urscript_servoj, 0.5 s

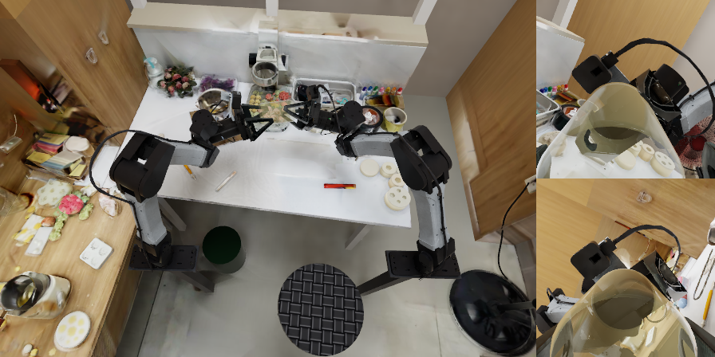R joints 34 128 79 67 -48 79, 396 24 238, 11 97 20, 43 13 -89, 66. L joints -26 109 52 70 46 -38, 377 86 244, 30 -94 16, -86 -19 47, 92. Camera -192 50 933, 46 3 -89, 3 -100 -2
servoj([0.5969, 2.2396, 1.3704, 1.1662, -0.8325, 1.3761]) # right
rq_move(84) # right
servoj([-0.4456, 1.8982, 0.9042, 1.2273, 0.8033, -0.6675]) # left
rq_move(16) # left

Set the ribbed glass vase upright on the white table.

servoj([0.6048, 2.2389, 1.3692, 1.1666, -0.8345, 1.3767]) # right
rq_move(113) # right
servoj([-0.4460, 1.9006, 0.9042, 1.2214, 0.7861, -0.6571]) # left
rq_move(26) # left
